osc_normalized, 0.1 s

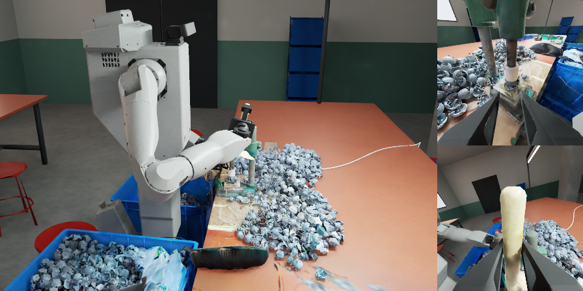R 378 39 377, -1 100 0, 97 1 -23, 30. L 286 166 101, 61 -77 -19, -78 -62 0, 38. Camera 466 -1688 899, -10 93 -34, 99 11 0

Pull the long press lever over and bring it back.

[0.060, 0.000, -0.021, 0.001, 0.106, 0.000, 0.43, 0.000, 0.000, 0.000, 0.000, 0.000, 0.000, 0.12]
